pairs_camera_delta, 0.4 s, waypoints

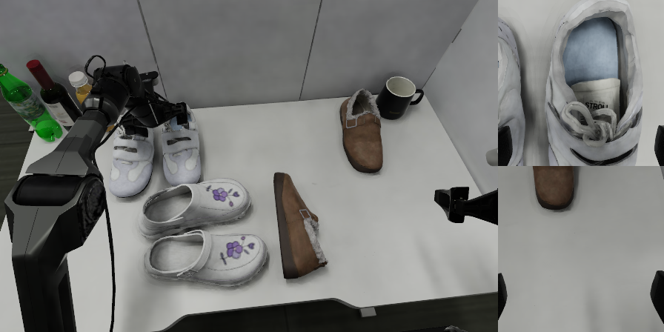R 379 50 524, -2 -11 99, 100 -1 2, 101. L -210 -96 772, 14 27 95, 98 -17 -9, 101. Camera 712, 0 -54 -84

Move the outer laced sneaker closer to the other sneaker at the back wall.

R: position x=+0 y=+0 z=+0 rotation rx=-0.1 ry=+0.0 rz=+0.0 grip=-1 | L: position x=-97 y=+11 z=-40 rotation rx=+2.8 ry=-7.3 rz=+6.9 grip=+1
